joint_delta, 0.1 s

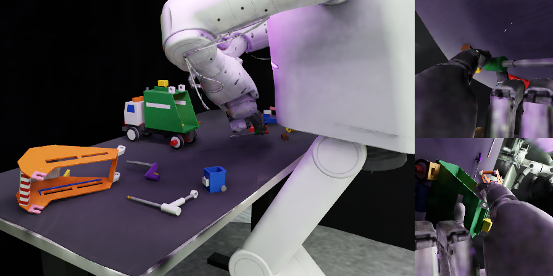R joints 85 -43 -2 70 -53 38 2, 484 -113 183, -49 68 -54, -81 -15 56, 26, tips -39 -78 199, -35 -109 197, -18 -75 99, 1 -78 91, 19 -87 80. L joints 78 -14 -28 88 -84 -12 -16, 300 -165 36, -28 -46 -85, 86 -51 0, 14, tips -40 84 194, -39 106 194, -17 75 101, 3 76 93, 21 82 84. Camera -227 922 338, 54 -80 -26, -83 -56 0

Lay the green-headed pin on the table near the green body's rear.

R500500500500500500500502t500500500i500501500 L505477492518488491508486i500500500
